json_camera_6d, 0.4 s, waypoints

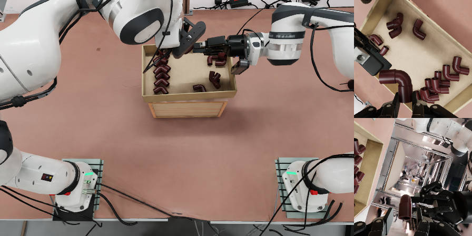R 69 -252 761, -100 5 -1, 1 -2 -100, 41. L 0 -260 758, 14 9 99, -70 72 4, 23. Camera 1047, -2 -32 -95
{"right": {"position": [0.069, -0.252, 0.761], "rotation": [0.050, 0.999, -0.022, 0.006, -0.023, -1.000], "gripper": 0.041}, "left": {"position": [0.000, -0.260, 0.758], "rotation": [0.704, 0.690, -0.166, -0.695, 0.718, 0.036], "gripper": 0.023}}

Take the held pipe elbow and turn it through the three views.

{"right": {"position": [0.048, -0.253, 0.762], "rotation": [0.047, 0.999, -0.023, 0.005, -0.023, -1.000], "gripper": 0.041}, "left": {"position": [0.001, -0.260, 0.757], "rotation": [0.704, 0.691, -0.166, -0.695, 0.718, 0.036], "gripper": 0.000}}
